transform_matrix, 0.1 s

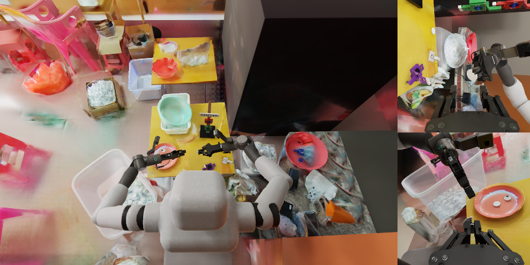R 401 -13 218, -9 97 -23, 95 1 -32, 6. L 395 87 220, 30 -92 -23, -1 -25 97, 36. Camera -83 4 1414, 46 -1 -89, -2 -100 0
right matrix: 0.303 0.949 -0.090 0.401 0.246 0.014 0.969 -0.013 0.921 -0.316 -0.229 0.218; gripper: 0.006
left matrix: 0.954 -0.007 0.301 0.395 0.290 -0.247 -0.925 0.087 0.081 0.969 -0.234 0.220; gripper: 0.036

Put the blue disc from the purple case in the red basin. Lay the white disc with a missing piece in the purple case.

right matrix: 0.186 0.961 -0.207 0.400 0.438 0.108 0.893 -0.029 0.880 -0.256 -0.401 0.196; gripper: 0.002
left matrix: 0.956 -0.141 0.257 0.382 0.176 -0.424 -0.889 0.083 0.234 0.895 -0.380 0.197
